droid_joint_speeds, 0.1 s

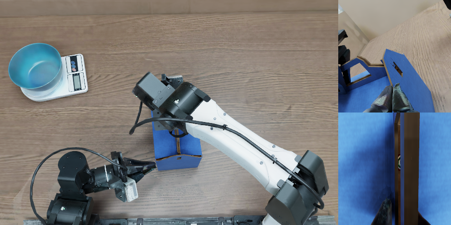R joints 49 104 93 -66 14 41, 291 13 179, 33 2 -95, 8 -100 0, 12. L joints -7 31 10 2 67 51, 154 73 195, 24 -96 -13, -83 -14 -53, 0. Camera 26 22 900, 36 0 -93, -2 -100 -1

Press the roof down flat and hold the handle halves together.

[0.00, -0.01, -0.09, 0.11, 0.02, 0.03, 0.87, 0.00, 0.00, 0.00, 0.00, 0.00, 0.00, 0.99]
